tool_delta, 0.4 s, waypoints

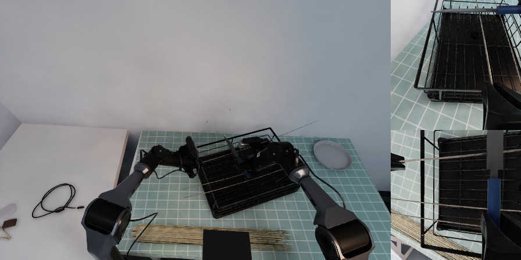R 199 725 396, -30 93 22, 92 22 31, 15. L 20 743 429, 73 64 24, 33 -2 -95, 3. Camera 925, 0 77 63, 100 0 0

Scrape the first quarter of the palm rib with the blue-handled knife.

R494504507500496500485 L500500500501500501497
